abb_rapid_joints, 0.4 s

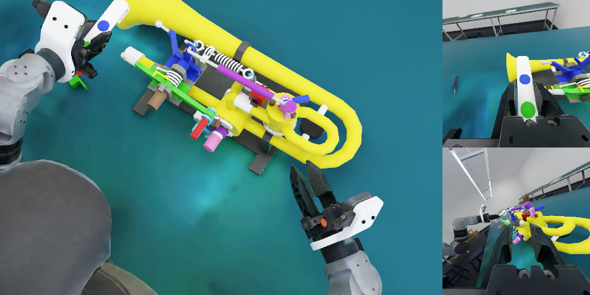R joints 0 -62 10 -2 90 -3 48, 289 -178 185, 68 71 15, 68 -55 -50, 26. L joints -37 29 15 -30 -13 82 -18, 383 192 184, 90 -14 -41, -19 -98 -7, 24. Camera 6 -175 949, 33 14 -93, 40 -92 0
T_ROB_R: MoveAbsJ [0.1,-62.4,10.0,-1.8,89.7,-3.0,47.7], vmax, fine, tool0;
T_ROB_R: g_MoveTo 25.8;
T_ROB_L: MoveAbsJ [-37.4,28.8,15.3,-29.6,-12.7,82.5,-18.0], vmax, fine, tool0;
T_ROB_L: g_MoveTo 23.9;

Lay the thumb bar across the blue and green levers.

T_ROB_R: g_MoveTo 25.7;
T_ROB_L: MoveAbsJ [-44.3,25.7,6.4,-23.1,-9.9,83.4,-9.7], vmax, fine, tool0;
T_ROB_L: g_MoveTo 5.6;
